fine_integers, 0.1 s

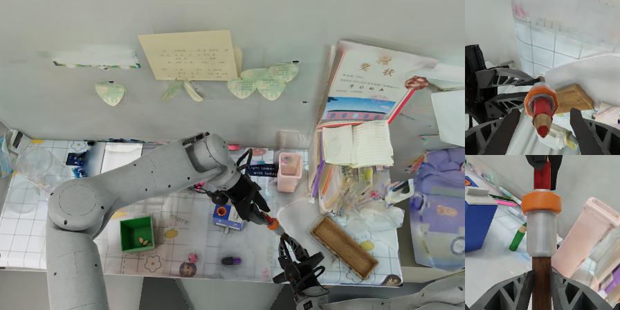R 324 -155 105, 91 32 -26, 41 -78 47, 15. L 362 -99 166, -36 -61 -70, 90 -2 -44, 48. Camera 66 -32 1227, 41 2 -91, 4 -100 -1
32377,-15494,10531,22070,9949,18424,1501,36176,-9933,16599,18239,20895,-11410,4811

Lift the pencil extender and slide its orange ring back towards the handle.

32394,-15519,10561,22075,9951,18413,0,35907,-10396,16126,18246,20884,-11402,4832
